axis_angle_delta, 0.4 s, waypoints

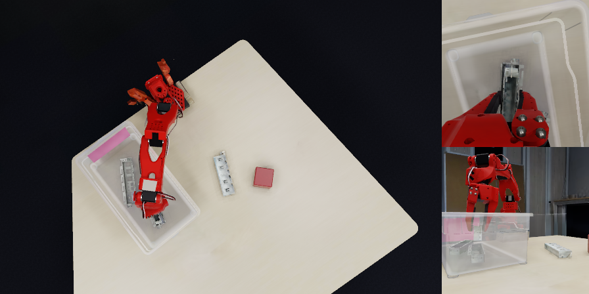R 218 -195 79, 11 -9 -99, -13 -99 7, 19. Camera 378 -87 1436, -15 10 -98, 56 83 0

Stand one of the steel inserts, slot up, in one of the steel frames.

position: -0.2 0.2 -1.2; gripper: 0.2
